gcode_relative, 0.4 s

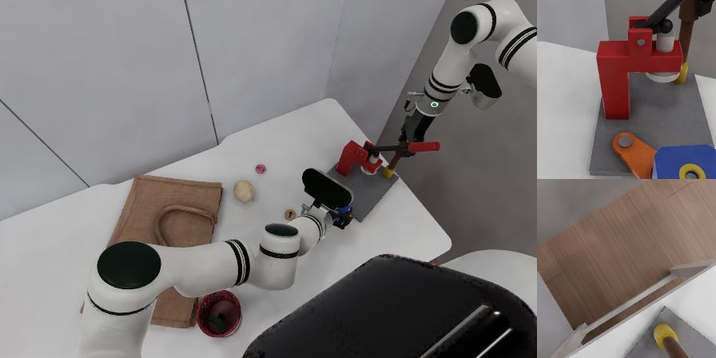R 358 -455 156, -1 -1 -100, -86 51 0, 43. L 306 -221 108, 28 -65 -71, -92 -40 1, 51. Camera 103 65 776, 45 -23 -86, -46 -89 0

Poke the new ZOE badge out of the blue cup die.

T1 G91 G1 X0.0 Y0.0 Z0.0 A0.0 B0.0 C0.0 S42.4
T2 G91 G1 X9.4 Y-20.8 Z-5.1 A0.0 B0.0 C0.0 S40.3
